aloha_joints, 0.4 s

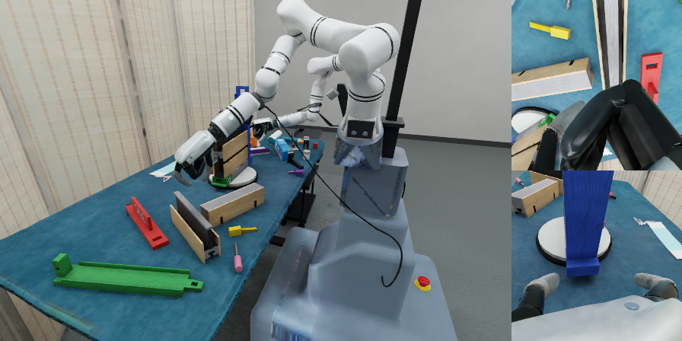R joints 50 -84 -14 -75 -50 68 38, 479 -235 117, 24 85 -46, 97 -20 14, 88, tips -5 73 142, -12 148 152, -15 87 76, -34 79 72, -51 80 66. L joints -127 -92 70 -114 -31 21 -36, 387 372 176, 18 -22 -96, 63 77 -6, 30, tips 2 92 123, 21 121 149, 21 87 84, 37 78 73, 54 80 67. Camera 1 906 486, 34 -85 -40, -93 -37 -1
[-2.214, -1.612, 1.213, -1.985, -0.540, 0.375, -0.634, 0.29, 0.002, 0.092, 0.123, 0.021, 0.121, 0.149, 0.021, 0.087, 0.084, 0.037, 0.078, 0.073, 0.054, 0.080, 0.067, 0.871, -1.474, -0.239, -1.302, -0.869, 1.179, 0.655, 0.84, -0.005, 0.073, 0.142, -0.012, 0.148, 0.152, -0.015, 0.087, 0.076, -0.034, 0.079, 0.072, -0.051, 0.080, 0.066]

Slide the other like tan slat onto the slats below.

[-2.163, -1.732, 1.242, -1.923, -0.644, 0.333, -0.656, 0.35, 0.002, 0.092, 0.123, 0.021, 0.120, 0.149, 0.021, 0.087, 0.084, 0.037, 0.078, 0.072, 0.054, 0.080, 0.067, 0.871, -1.474, -0.239, -1.302, -0.869, 1.179, 0.655, 0.89, -0.005, 0.073, 0.142, -0.012, 0.148, 0.152, -0.015, 0.087, 0.076, -0.034, 0.079, 0.072, -0.051, 0.080, 0.066]
